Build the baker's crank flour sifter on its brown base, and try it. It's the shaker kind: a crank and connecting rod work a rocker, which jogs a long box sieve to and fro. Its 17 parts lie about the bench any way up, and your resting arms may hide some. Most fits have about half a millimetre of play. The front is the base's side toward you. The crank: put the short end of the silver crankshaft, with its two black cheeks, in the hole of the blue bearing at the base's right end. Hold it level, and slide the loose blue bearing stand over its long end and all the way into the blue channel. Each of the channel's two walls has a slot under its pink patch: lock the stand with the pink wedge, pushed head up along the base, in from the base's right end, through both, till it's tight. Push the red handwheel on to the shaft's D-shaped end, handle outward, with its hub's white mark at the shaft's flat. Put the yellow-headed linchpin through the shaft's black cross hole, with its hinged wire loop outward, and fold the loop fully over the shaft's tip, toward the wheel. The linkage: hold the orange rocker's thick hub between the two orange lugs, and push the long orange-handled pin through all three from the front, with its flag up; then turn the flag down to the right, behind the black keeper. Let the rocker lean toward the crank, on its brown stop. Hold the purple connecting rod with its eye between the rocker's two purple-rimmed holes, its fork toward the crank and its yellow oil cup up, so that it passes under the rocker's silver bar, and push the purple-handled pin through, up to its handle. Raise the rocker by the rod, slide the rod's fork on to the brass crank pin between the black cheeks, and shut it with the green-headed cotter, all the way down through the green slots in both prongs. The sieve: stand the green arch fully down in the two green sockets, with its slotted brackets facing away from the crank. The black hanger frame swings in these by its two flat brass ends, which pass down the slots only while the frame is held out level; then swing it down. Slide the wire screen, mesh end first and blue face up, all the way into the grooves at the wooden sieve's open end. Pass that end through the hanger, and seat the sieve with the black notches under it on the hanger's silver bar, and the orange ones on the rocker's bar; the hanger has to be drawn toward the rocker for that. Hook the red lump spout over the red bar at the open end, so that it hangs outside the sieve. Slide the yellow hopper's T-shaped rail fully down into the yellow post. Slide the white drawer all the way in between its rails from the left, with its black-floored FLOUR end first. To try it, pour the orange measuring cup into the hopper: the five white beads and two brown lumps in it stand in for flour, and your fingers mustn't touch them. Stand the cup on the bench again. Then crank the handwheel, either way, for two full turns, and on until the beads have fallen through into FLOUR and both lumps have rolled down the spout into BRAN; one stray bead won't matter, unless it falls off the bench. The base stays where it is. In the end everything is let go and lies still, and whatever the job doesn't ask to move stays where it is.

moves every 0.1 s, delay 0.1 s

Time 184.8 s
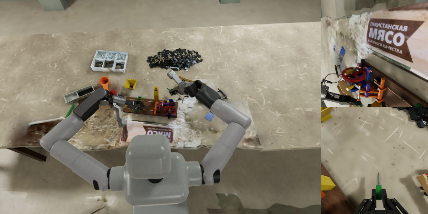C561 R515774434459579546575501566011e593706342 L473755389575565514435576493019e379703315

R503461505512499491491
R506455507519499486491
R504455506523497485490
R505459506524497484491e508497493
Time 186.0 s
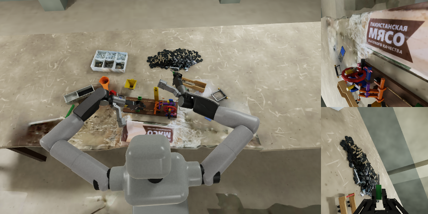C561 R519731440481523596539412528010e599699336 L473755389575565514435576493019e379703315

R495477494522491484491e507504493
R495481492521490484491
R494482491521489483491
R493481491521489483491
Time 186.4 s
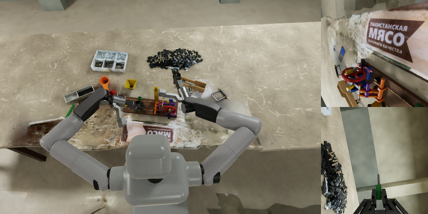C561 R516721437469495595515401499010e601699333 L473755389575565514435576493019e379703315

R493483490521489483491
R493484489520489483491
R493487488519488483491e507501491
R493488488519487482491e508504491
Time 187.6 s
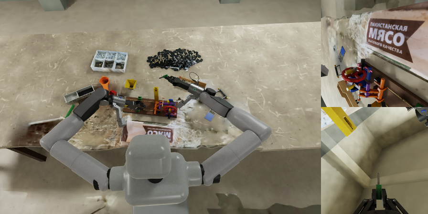C561 R504713417409489539474443422010e606695327 L473755389574565514435576493019e379703315

R499510487511487476491e497494502
R500512487510487476491e496495503
R503513488509487477491
R505517488509488475491
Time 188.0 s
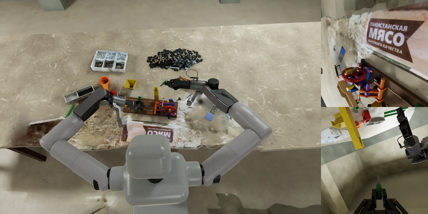C561 R504720410404518519475466409010e604691328 L473755389574565514435576493019e379703315

R507519489508489473491
R509521490507490473491
R512524491506491472491e492489504
R515528491506492472491e493492504
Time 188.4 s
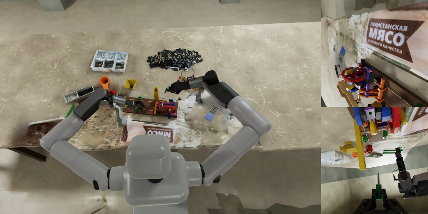C561 R508730405415553509481486403010e599683329 L473755389574565514435576493019e379703315

R514533492505494475491
R516541492504495475491
R513537494502496484491
R508531496501498493491e504513504
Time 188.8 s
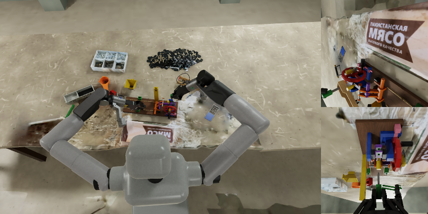C561 R515745403438578508487500401010e597680330 L473755389574565514435576493019e379703315

R504519498e506515503
R499507497
hold
hold
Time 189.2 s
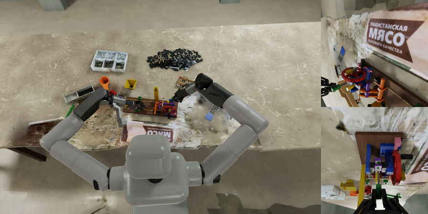C561 R517751402441580508488501401010e597683331 L473755389574565514435576493019e379703315

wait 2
R500504500500499498491
R501508501500498497491
R500506501
R500503500
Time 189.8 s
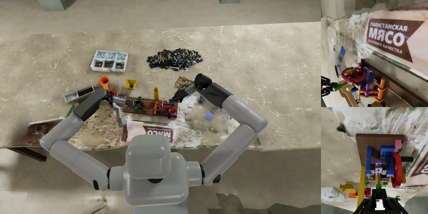C561 R517752402443582507489501401010e597683332 L473755389574565514435576493019e379703315

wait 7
R500501500
R500503500
R501504500
R501506500
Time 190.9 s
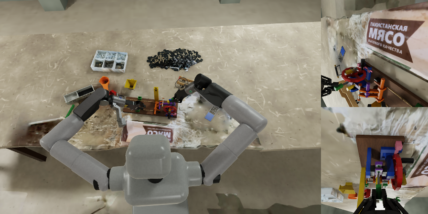C561 R517753402443582507490501401010e597683332 L473755389574565514435576493019e379703315

R502507500e504509501
R502506500e504509501
R500502500
hold
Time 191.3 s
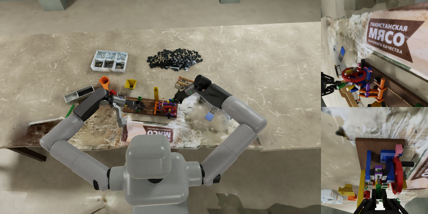C561 R517756402443582507490501401010e597685332 L473755389574565514435576493019e379703315

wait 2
R501503500
R501506500
R501505500
R501506500
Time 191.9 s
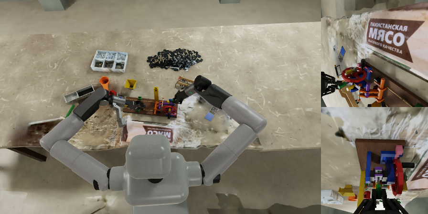C561 R517757402443582507489501401010e598686333 L473755389574565514435576493019e379703315

R502507500
R502506500
R502506500
R502507500
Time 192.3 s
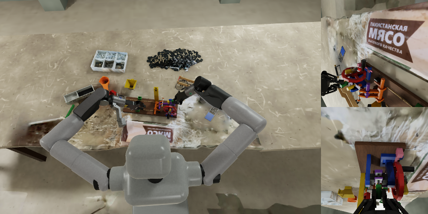C561 R518758402443582507490501401010e598687333 L473755389574565514435576493019e379703315

R502506500
R502505500
R501504500
R501504500
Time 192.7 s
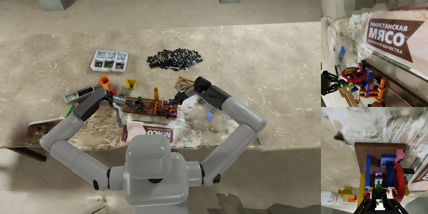C561 R518759402443582507490501401010e598687333 L473755389574565514435576493019e379703315

R502504500
R502504500
R502504500
R501504500
R501504500
R502504500
R502504500
R502504500
R501504500
R501504500
R501502500500500499516
R500500500500500500516
R500499500500500500513
R501498500
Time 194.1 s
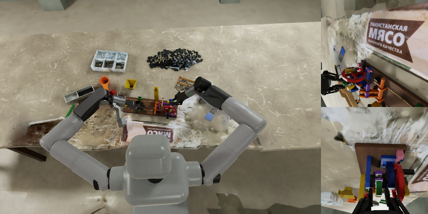C561 R518759402443582507490501401024e598687333 L473755389574565514435576493019e379703315

R504494499
R506490499
R509486499
R511484499
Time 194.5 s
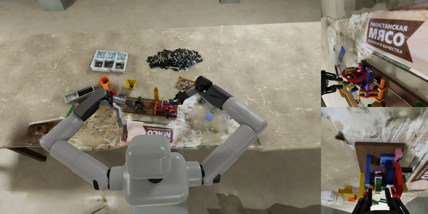C561 R519757402443582507490501401025e599686332 L473755389574565514435576493019e379703315

R513483500
R514482500e507500492
R509488501
R502494502
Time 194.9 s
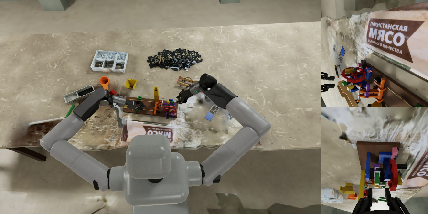C561 R524751401443582506490501401025e601686329 L473755389574565514435576493019e379703315

hold
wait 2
L492491502499497497500
L484482505498494495500
L470478510496487490500
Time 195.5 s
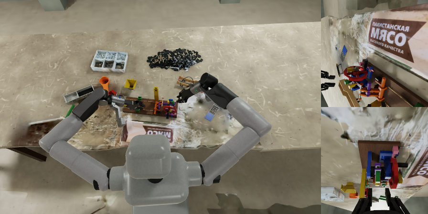C561 R524750402443582507490501401025e601686329 L471753389576563515437577490019e378703313

L461477513495482486500
L451485512494477484500
L449490510494475484500
L446498506495473485500
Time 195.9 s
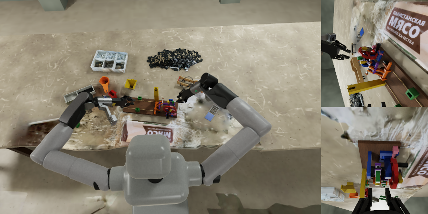C561 R524750402443582507490501401025e601686329 L455744394581549533460587471019e372706299

L445501503496472487500e488515444
L442507497497471489500
L440509494498471490500
L438514489499471493508
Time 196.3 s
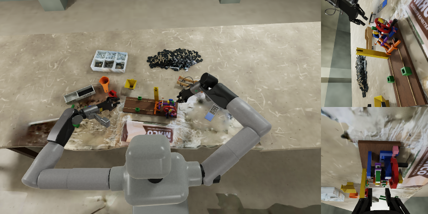C561 R524750402443582507490501401025e601686329 L432744395569536563491590458019e368710276

L436517485499470496508
L437521480499471499506
L438522477500472501500
L440523473501474504500e515481460
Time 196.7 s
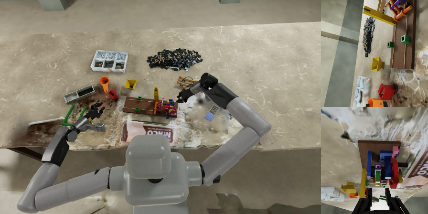C561 R524750402443582507490501401025e601686329 L406750389538533586513591460027e372710254

L442524470501476505500e514476468
L444528466499478508500
L445528464499478509500
L447528463500479511500
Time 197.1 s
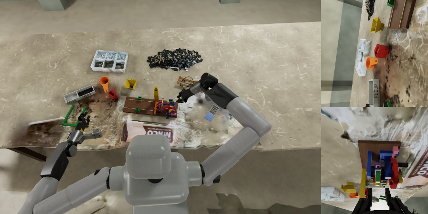C561 R524750402443582507490501401025e601686329 L382758377503532595517593468027e377703242

L448529462500481512500e505481496
L452530463500484512500e499481506
L454533464498486513500
L466528478498490510500
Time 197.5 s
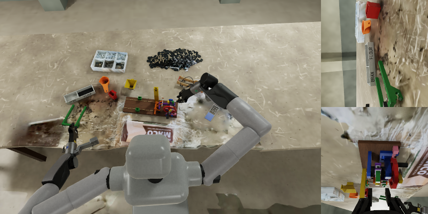C561 R524750402443582507490501401025e601686329 L361768362473528592508596474027e379698240

L476521492499494506500
L489511500500498503500e493500515
L496504500e496496509
L500502499
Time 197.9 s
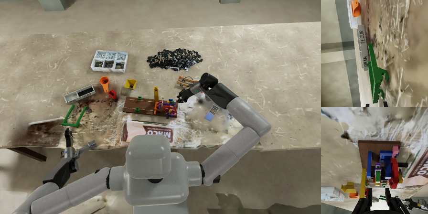C561 R524750402443582507490501401025e601686329 L353774358464526590502596473027e377699244

hold
hold
hold
L499501503
L498502507
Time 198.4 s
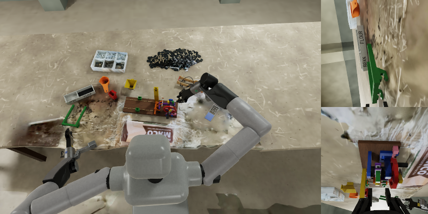C561 R524750402443582507490501401025e601686329 L353775358464526590502596473027e376699245

L496503513
L494503518
L493503520500500499500
L494504520e492504519
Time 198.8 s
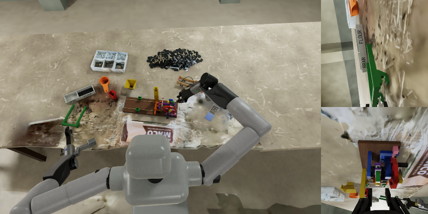C561 R524750402443582507490501401025e601686329 L351776363464527589502596472027e374701249

L495503518500500500493e493503518
L497505514499500500493
L496504510500500500495
L497502509
